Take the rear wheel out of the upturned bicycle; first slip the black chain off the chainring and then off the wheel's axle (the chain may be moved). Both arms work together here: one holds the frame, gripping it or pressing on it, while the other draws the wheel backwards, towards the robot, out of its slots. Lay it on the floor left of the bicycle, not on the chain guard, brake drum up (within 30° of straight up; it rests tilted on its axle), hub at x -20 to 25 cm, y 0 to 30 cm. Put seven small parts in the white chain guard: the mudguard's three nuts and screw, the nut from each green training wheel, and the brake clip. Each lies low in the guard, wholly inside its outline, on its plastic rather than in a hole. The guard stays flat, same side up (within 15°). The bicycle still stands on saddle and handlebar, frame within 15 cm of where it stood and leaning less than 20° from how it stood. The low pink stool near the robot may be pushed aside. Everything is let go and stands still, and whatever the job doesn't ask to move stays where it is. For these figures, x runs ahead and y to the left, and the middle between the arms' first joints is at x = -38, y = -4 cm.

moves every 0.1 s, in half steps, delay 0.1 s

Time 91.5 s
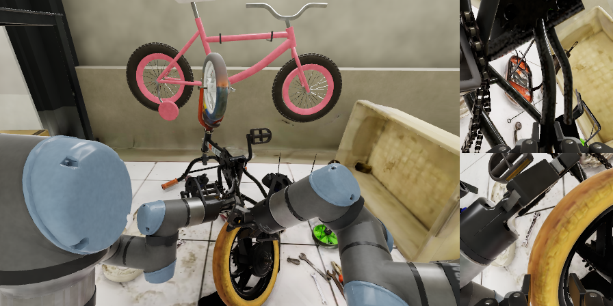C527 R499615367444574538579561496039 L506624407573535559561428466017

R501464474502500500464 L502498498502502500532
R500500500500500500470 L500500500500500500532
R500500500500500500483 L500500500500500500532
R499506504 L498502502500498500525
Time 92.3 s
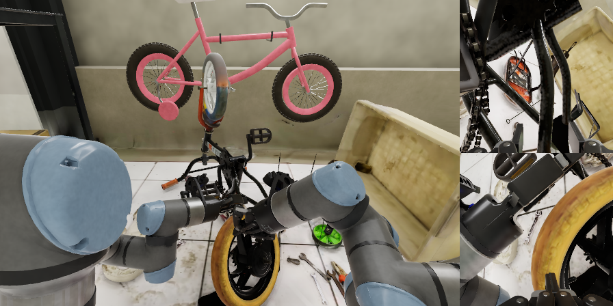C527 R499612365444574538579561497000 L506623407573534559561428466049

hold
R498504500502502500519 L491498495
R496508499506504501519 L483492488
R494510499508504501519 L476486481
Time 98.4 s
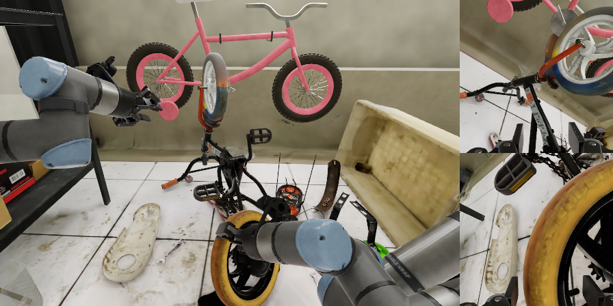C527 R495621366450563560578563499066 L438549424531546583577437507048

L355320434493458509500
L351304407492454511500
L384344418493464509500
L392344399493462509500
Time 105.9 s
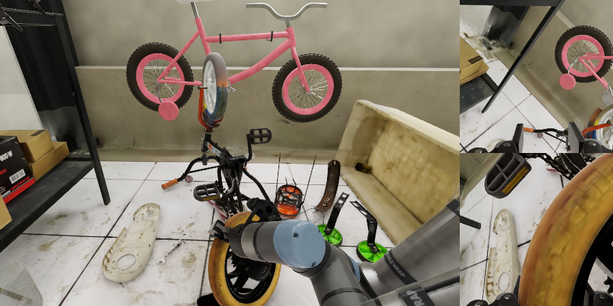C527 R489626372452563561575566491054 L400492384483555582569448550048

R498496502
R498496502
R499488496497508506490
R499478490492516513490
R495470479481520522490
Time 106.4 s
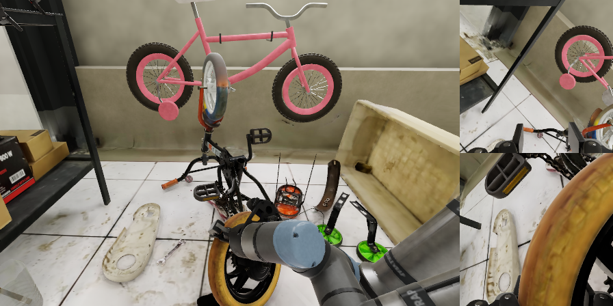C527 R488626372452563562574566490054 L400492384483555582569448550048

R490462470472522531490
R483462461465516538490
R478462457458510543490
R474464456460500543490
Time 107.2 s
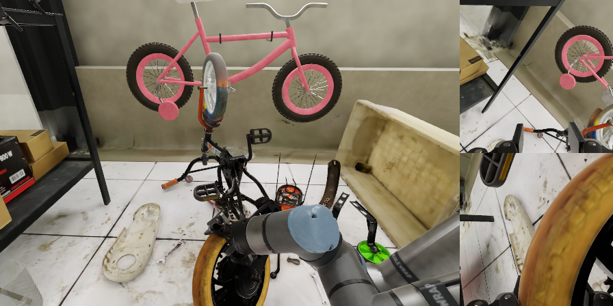C527 R484619363439563548553578466054 L400492384483555582569448550048

R468478482492472529490
R466478483496466528490
R464478483501462526490
R466478483503464525490
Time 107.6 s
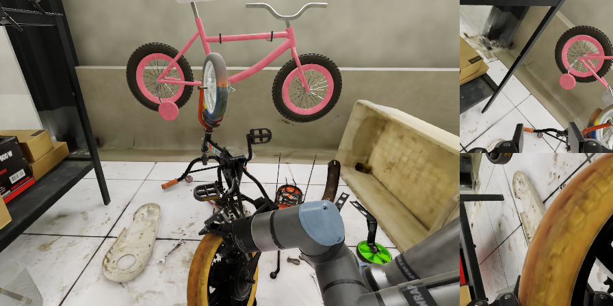C527 R480616360426557537547582468054 L400492384483555582569448550048

R464478481505462523490
R464478481507460523490
R466480481507462521490
R462480481508462519490
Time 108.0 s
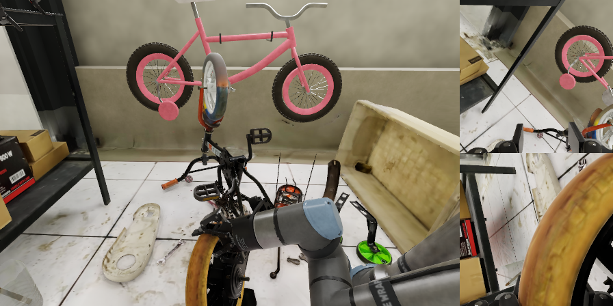C527 R476614358417549525544587476054 L400492384483555582569448550048

R460482481508464517490
R458484478510464517490
R466486483508470515490
R464486483508470513490
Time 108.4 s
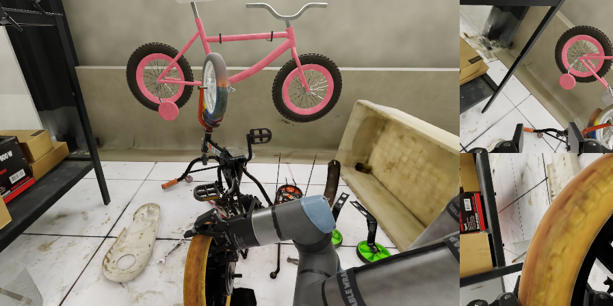C527 R471613355410542513540590485054 L400492384483555582569448550048

R464488483509470511490
R460488481509470511490
R460490481507470511490
R460490481507470511490
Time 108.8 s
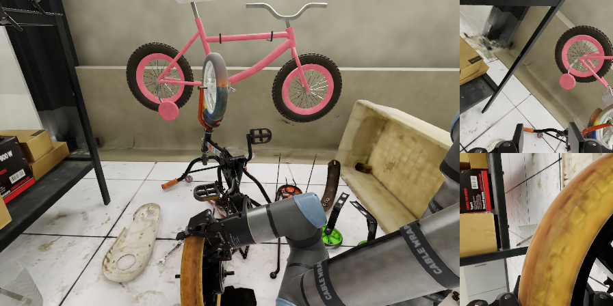C527 R466612353407538502538592493054 L400492384483555582569448550048

R458492480507470509490
R458494482507472509490
R458496482507472507490
R458504484508478503490
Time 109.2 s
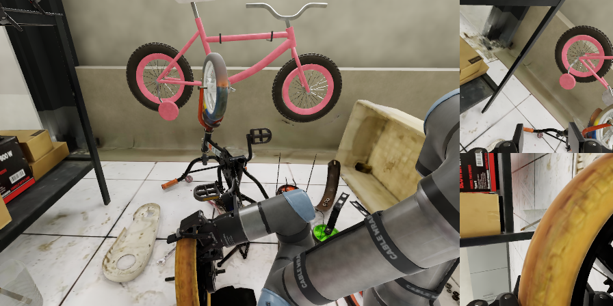C527 R461611350407535492535594500054 L400492384483555582569448550048

R459512489506484497490
R461518491505490491490
R461524491504494486490
R463524491504496486490
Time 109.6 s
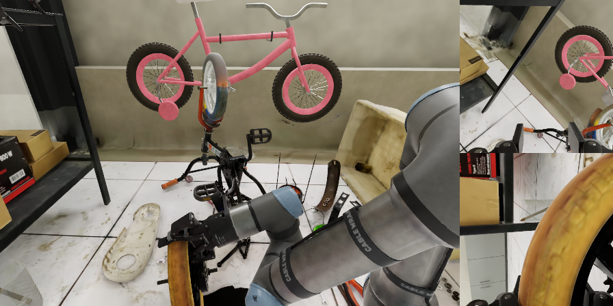C527 R456613349408536486535593505054 L400492384483555582569448550048

R461524493504498484490
R461524493504498482490
R459522492505500480490
R459522492505500480490
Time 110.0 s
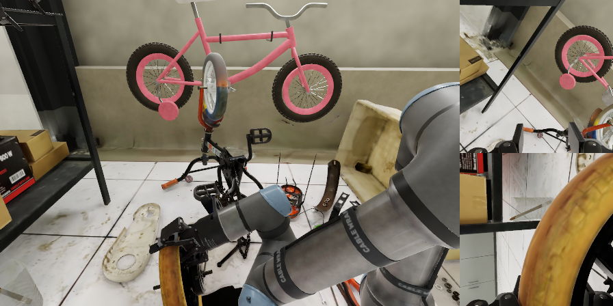C527 R452616348411542485542591506054 L400492384483555582569448550048

R461520493505500480490
R461520493505500480490
R458520494505500480490
R458518494505500480490
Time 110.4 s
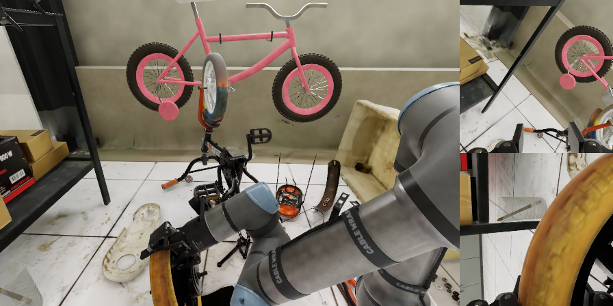C527 R447620347415550486550586508054 L400492384483555582569448550048

R456518494505500480490
R459518492505500480490
R459518492505500478490
R459520492505500478490
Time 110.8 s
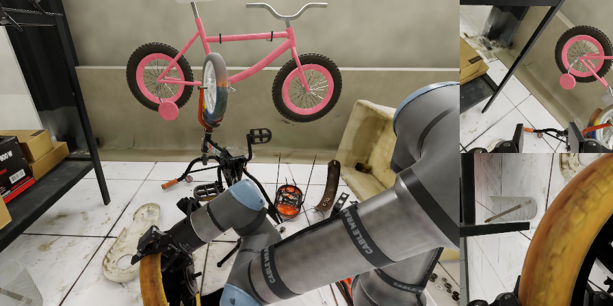C527 R442623346420558487557582509054 L400492384483555582569448550048

R459522492503500478490
R459522492503500478490
R460522495503500478490
R460524495503500478490
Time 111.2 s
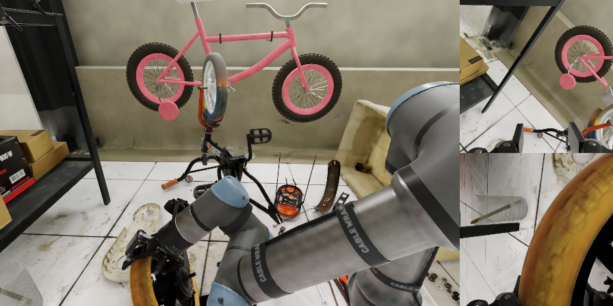C527 R437625345425565488565576510054 L400492384483555582569448550048

R460526495505500478490
R462526495505500478490
R463528493505500476490
R463528493505500476490
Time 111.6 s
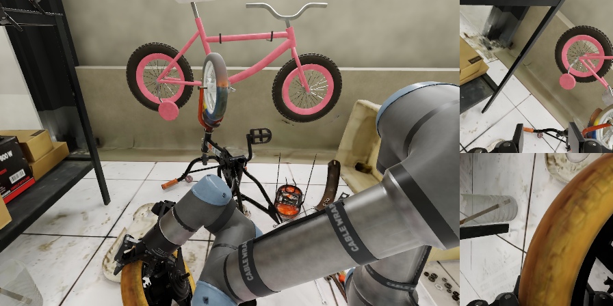C527 R433629345432572489571569512054 L400492384483555582569448550048

R465530493505500476490
R465530493503500476490
R464530495503500478490
R464532495503500478490
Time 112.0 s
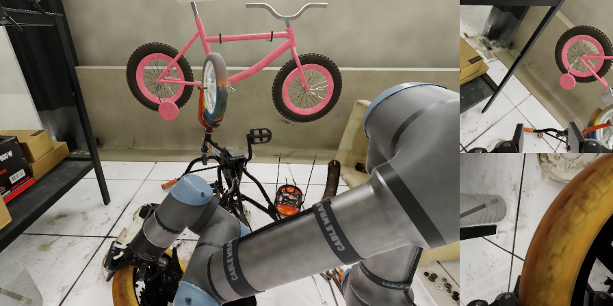C527 R429633344440579490578561513054 L400492384483555582569448550048

R464530495503500478490
R466532496505500478490
R467534494505500476490
R468534496505500476490
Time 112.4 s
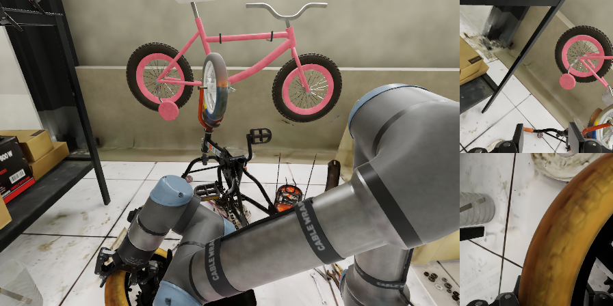C527 R425637343447585491583553514054 L400492384483555582569448550048

R468536496505500476490
R470534496503500476490
R470536496503500476490
R472538496503500476490
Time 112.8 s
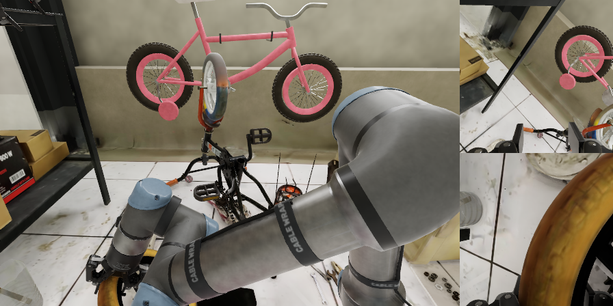C527 R421641343456590493588544515054 L400492384483555582569448550048

R472538496505500476490
R473540494505500476490
R474538495505500476490
R474538497505500476490
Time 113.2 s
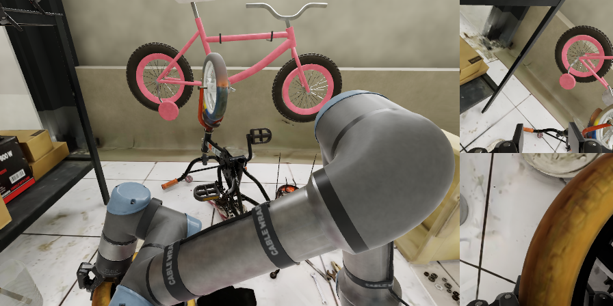C527 R418646342466594494592535515054 L400492384483555582569448550048

R476540497503500476490
R476540497503500476490
R480534497503500480490
R486524498502500486490
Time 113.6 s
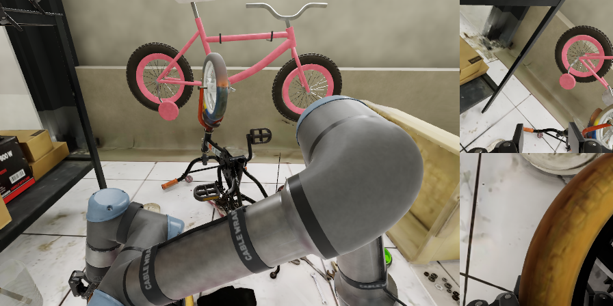C527 R415651342475597496596525516054 L400492384483555582569448550048

R490514499501500492490
R494506499501500496514
R496502499500500498513
R496500499500500500513
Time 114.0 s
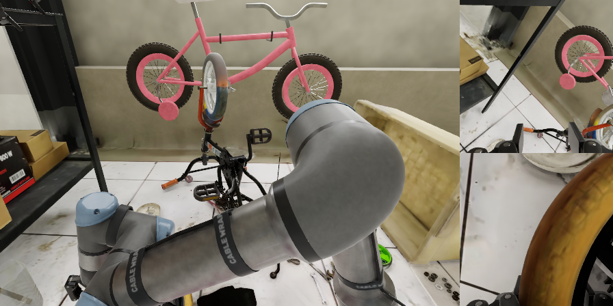C527 R414653342480598496597520516054 L400492384483555582569448550048

R496498499502500500513
R498500500500500500508
hold
hold
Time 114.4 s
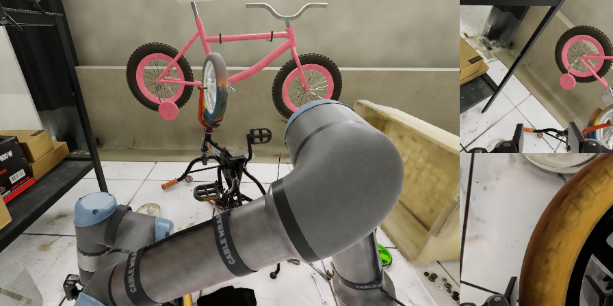C527 R414653342480598496597520516067 L400492384483555582569448550048

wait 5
R506472503
R512446504
R520410505
R526384505
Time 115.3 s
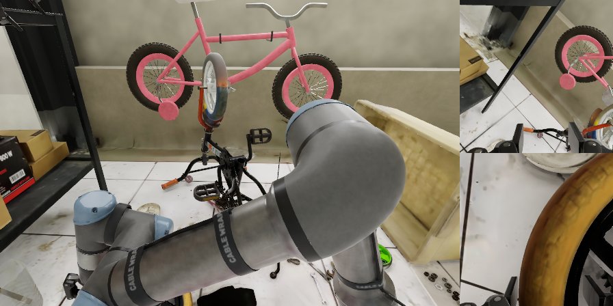C527 R414651342480598496597520516067 L400492384483555582569448550048

R549374515500506500500
R568370523500512498500
R594376537501520494461
R613382547499526492461
